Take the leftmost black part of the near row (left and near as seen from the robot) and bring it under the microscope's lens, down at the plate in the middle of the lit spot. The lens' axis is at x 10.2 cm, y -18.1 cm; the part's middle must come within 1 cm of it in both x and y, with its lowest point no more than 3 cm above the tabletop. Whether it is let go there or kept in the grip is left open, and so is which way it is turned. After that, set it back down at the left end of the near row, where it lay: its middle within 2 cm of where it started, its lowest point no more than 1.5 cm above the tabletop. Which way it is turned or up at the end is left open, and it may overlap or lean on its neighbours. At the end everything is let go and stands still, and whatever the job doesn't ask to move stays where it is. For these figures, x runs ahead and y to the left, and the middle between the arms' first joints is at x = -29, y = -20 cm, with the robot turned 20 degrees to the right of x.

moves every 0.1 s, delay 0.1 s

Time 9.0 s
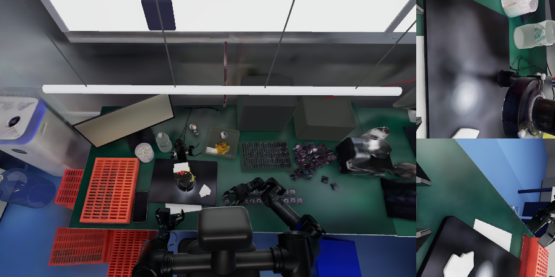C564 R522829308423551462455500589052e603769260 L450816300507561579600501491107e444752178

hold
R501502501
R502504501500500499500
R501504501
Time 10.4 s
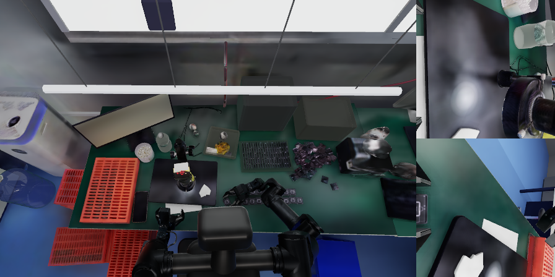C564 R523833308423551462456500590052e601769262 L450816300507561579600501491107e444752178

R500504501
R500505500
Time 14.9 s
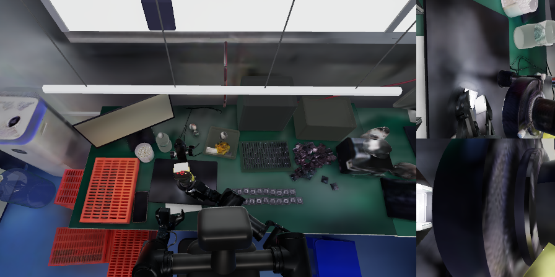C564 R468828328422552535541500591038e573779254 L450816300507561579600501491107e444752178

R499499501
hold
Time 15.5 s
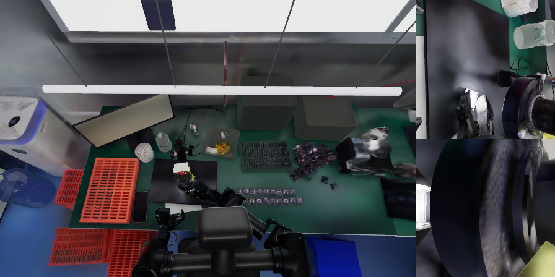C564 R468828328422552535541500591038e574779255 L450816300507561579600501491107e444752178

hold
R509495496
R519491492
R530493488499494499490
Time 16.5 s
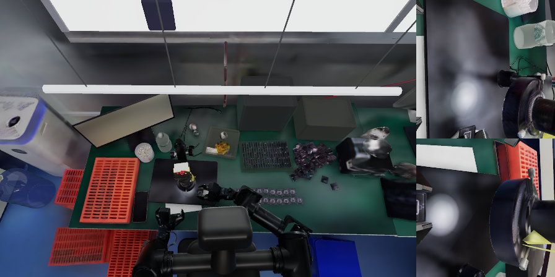C564 R486823321416551517520501598038e594774257 L450816300507561579600501491107e444752178

R529497489500485500490
R527501496501490498490
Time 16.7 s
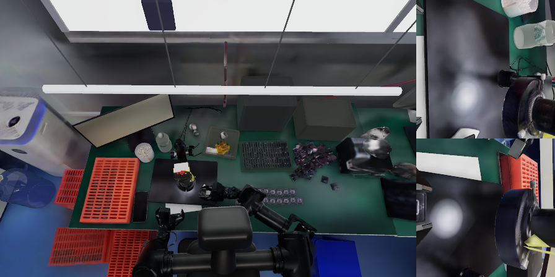C564 R490821318414550509510501599038e598772258 L450816300507561579600501491107e444752178

R527501495500490499490
R531499489500485500490
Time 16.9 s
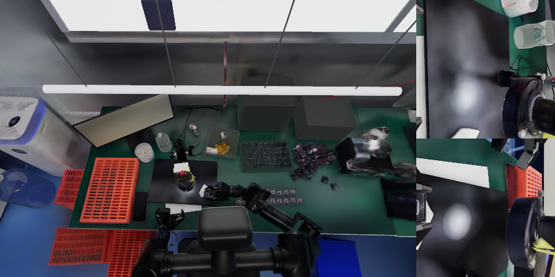C564 R496821316413550500500500600038e604768260 L450816300507561579600501491107e444752178

R527503495501491498490
R526504495500490498490
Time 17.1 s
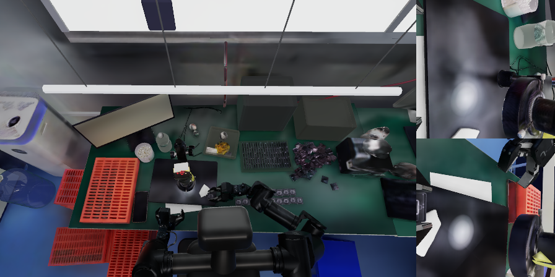C564 R501821315414551494493500600038e606767260 L450816300507561579600501491107e444752178

R529502489499484500490
R536506492500484499490
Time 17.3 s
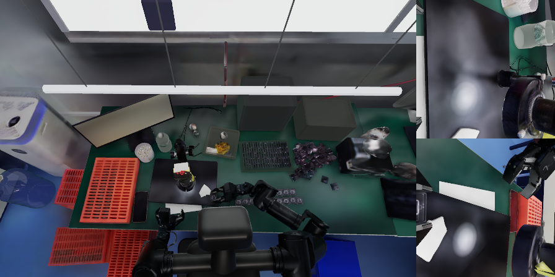C564 R505821312415551485483500599038e608765261 L450816300507561579600501491107e444752178

R535507492501484499490
R531508492500483499490
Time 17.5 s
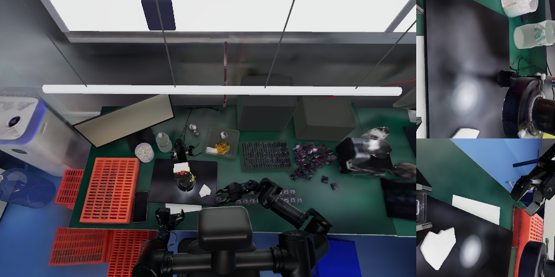C564 R512822310417551475471500596038e610763263 L450816300507561579600501491107e444752178

R528509494500483499490
R523511496501483499490
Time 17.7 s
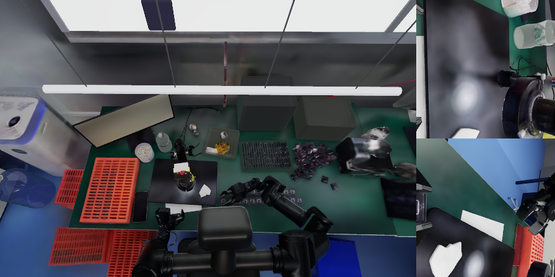C564 R519823308421551464459500591038e610762266 L450816300507561579600501491107e444752178

R518512496500484499490
R510508499500490499490
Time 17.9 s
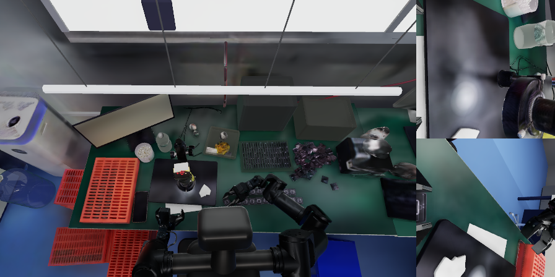C564 R523825306427551455448500585038e608762268 L450816300507561579600501491107e444752178

R505508501500497500490
R505509499
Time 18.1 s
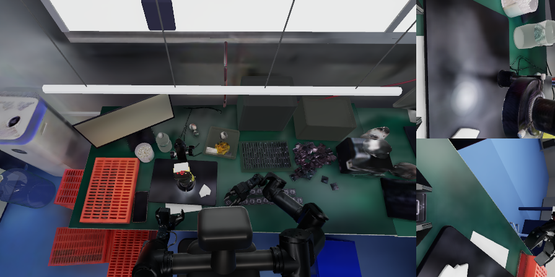C564 R525827307429551451443500582038e606763271 L450816300507561579600501491107e444752178

R506510497
R504509496
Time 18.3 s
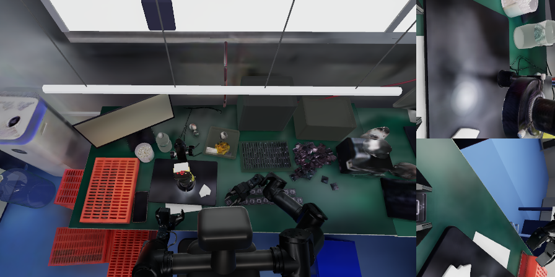C564 R526828307429551451443500582038e606763271 L450816300507561579600501491107e444752178

R504508496
R503507497500499499490
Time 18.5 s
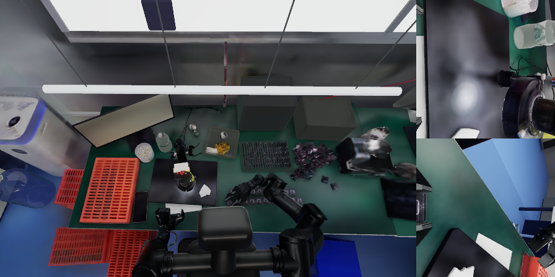C564 R527830306429551451443500582038e605763271 L450816300507561579600501491107e444752178

R502507497
R501507498
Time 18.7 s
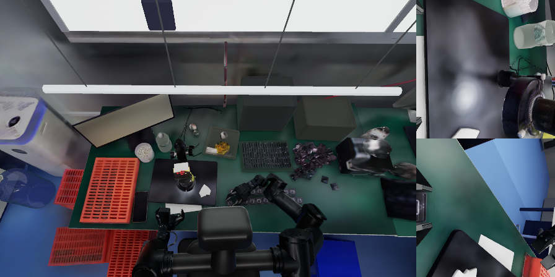C564 R527831306429551451443500582038e605764271 L450816300507561579600501491107e444752178

R501506499
R500503499
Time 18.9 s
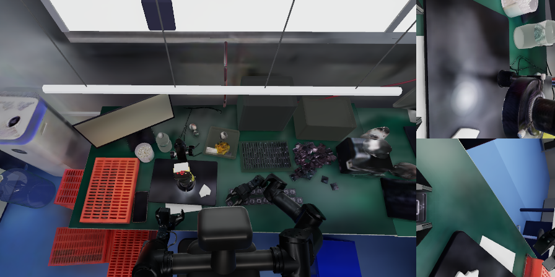C564 R527833306430551451443500582038e604764271 L450816300507561579600501491107e444752178

hold
hold
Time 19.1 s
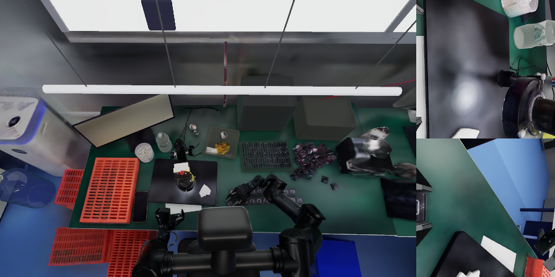C564 R527833306430551451443500582038e604764271 L450816300507561579600501491107e444752178

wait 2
R500501499500499500514
R500501499500499500512
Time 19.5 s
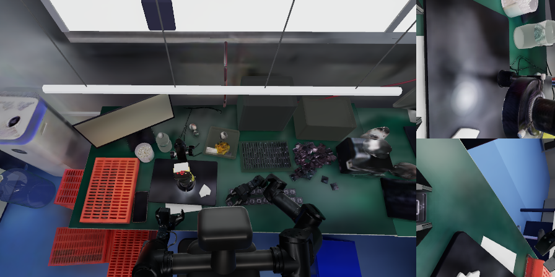C564 R527833306430551451443500582039e604764271 L450816300507561579600501491107e444752178

R501500500500500500509
hold
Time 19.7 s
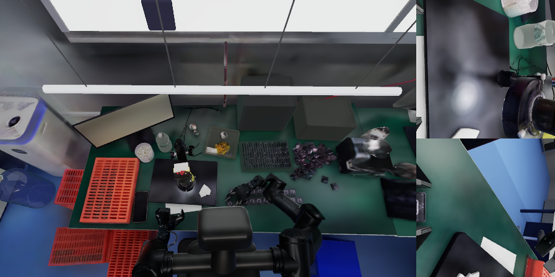C564 R527833306430551450442500582048e604764271 L450816300507561579600501491107e444752178

hold
hold
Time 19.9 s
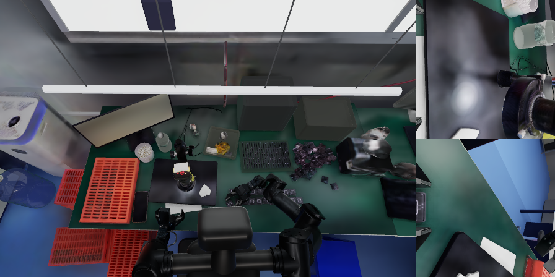C564 R527833306430551450442500582049e604764271 L450816300507561579600501491107e444752178

hold
R500493500
R500486500
R503476502
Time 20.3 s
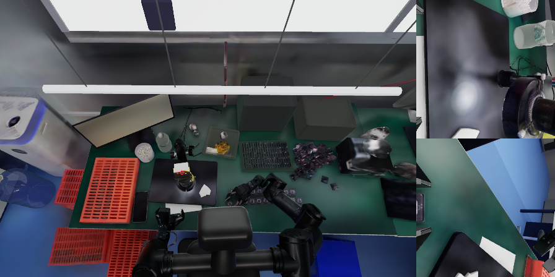C564 R527831306430551450442500582049e605763271 L450816300507561579600501491107e444752178

R507469504
R512468508
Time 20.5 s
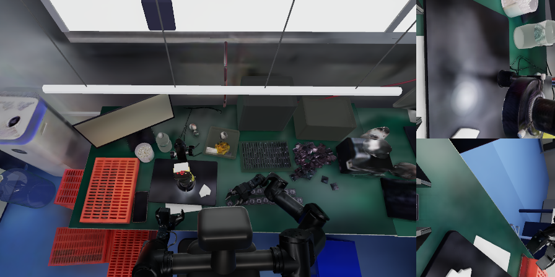C564 R528826306430551450442501582049e608762270 L450816300507561579600501491107e444752178

R514470510
R509482508
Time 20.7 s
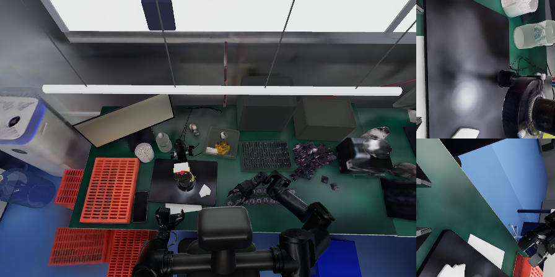C564 R530819307430551450442501582049e612759270 L450816300507561579600501491107e444752178

R503494503
hold
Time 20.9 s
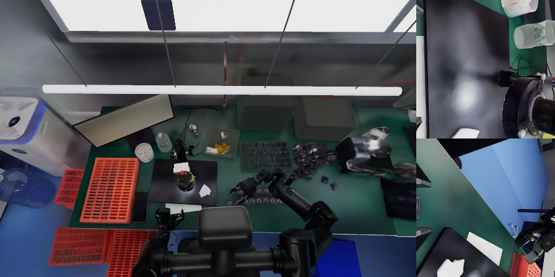C564 R532817309430552451442500582049e613757270 L450816300507561579600501491107e444752178

hold
hold
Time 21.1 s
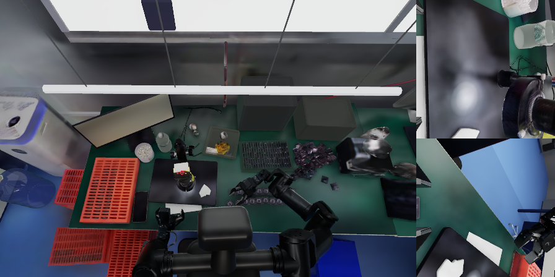C564 R532816309430552451442500582049e613757270 L450816300507561579600501491107e444752178

hold
hold
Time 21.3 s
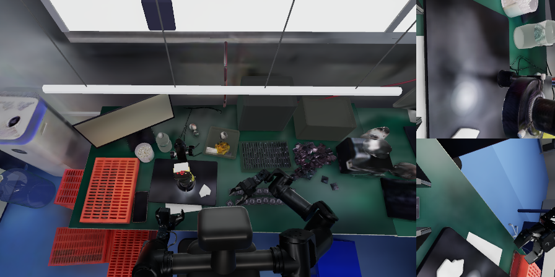C564 R532816309430552451442500582049e613757270 L450816300507561579600501491107e444752178

hold
hold
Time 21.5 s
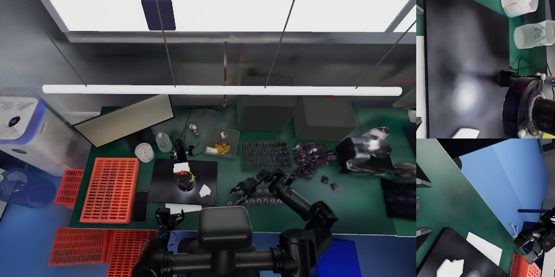C564 R532816309430552451442500582049e613757270 L450816300507561579600501491107e444752178

hold
hold
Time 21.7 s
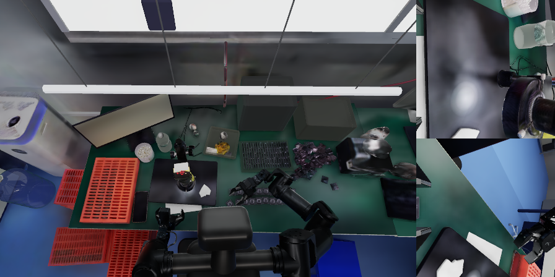C564 R532816309430551451442500582049e613757270 L450816300507561579600501491107e444752178

hold
hold
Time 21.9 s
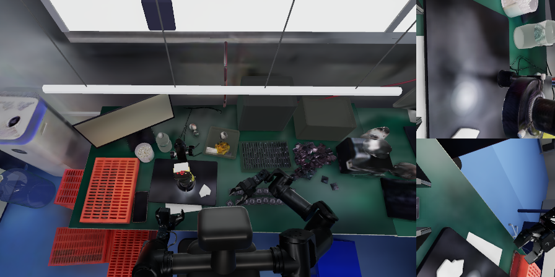C564 R532816309430551451442500582049e613757270 L450816300507561579600501491107e444752178

hold
hold
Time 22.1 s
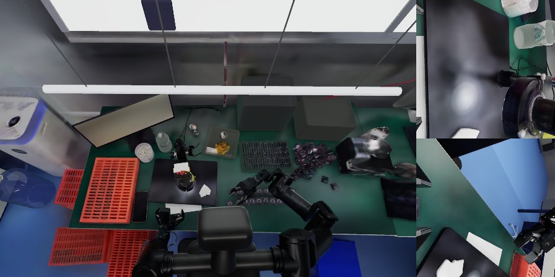C564 R532816309430551450442500582049e613757270 L450816300507561579600501491107e444752178

done
